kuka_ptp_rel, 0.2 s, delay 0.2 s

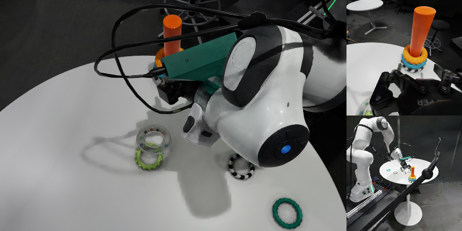R joints 8 32 -10 -120 -53 119 -30, 478 -182 88, -25 -77 -59, -95 31 0, 88. Camera 729 62 573, -30 -32 -90, -75 66 1

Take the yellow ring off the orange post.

PTP_REL {A1 -0.50, A2 0.41, A3 -0.54, A4 -0.21, A5 -0.76, A6 0.98, A7 0.17}
